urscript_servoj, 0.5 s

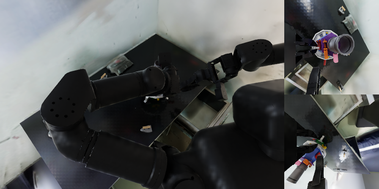R joints 59 -134 -60 -126 7 -6 32, 380 24 130, 21 59 -78, -6 80 59, 20. L joints 44 123 55 -139 162 15 64, 380 134 140, 43 -9 -90, -15 -99 3, 8. Camera -29 326 767, 54 -12 -83, -21 -98 1
servoj([1.0248, -2.3394, -1.0409, -2.2075, 0.1168, -0.0997, 0.5583]) # right
rq_move(200) # right
servoj([0.7737, 2.1441, 0.9555, -2.4316, 2.8304, 0.2548, 1.1210]) # left
rq_move(233) # left

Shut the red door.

rq_move(199) # right
servoj([0.7920, 2.2033, 0.9652, -2.4481, 2.8712, 0.1357, 1.1756]) # left
rq_move(240) # left
